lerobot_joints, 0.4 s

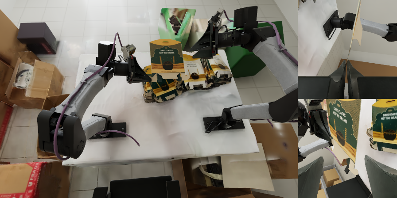R joints 10 73 70 -42 -56 32, 250 -113 288, 25 88 -40, 21 -45 -87, 70. L joints -16 61 40 -17 67 -48, 164 88 230, 4 -97 -24, -10 -25 96, 2. Camera -176 132 776, 41 -7 -91, -8 -100 4
{"right_j1.pos": 9.9, "right_j2.pos": 73.3, "right_j3.pos": 69.9, "right_j4.pos": -41.6, "right_j5.pos": -55.9, "right_j6.pos": 31.6, "right_grip.pos": 81, "left_j1.pos": -16.1, "left_j2.pos": 61.0, "left_j3.pos": 40.1, "left_j4.pos": -16.9, "left_j5.pos": 66.8, "left_j6.pos": -48.1, "left_grip.pos": 2}

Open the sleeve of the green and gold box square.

{"right_j1.pos": 8.9, "right_j2.pos": 73.9, "right_j3.pos": 59.1, "right_j4.pos": -22.2, "right_j5.pos": -65.5, "right_j6.pos": 39.6, "right_grip.pos": 81, "left_j1.pos": -15.7, "left_j2.pos": 60.3, "left_j3.pos": 38.9, "left_j4.pos": -14.5, "left_j5.pos": 67.6, "left_j6.pos": -48.9, "left_grip.pos": 0}
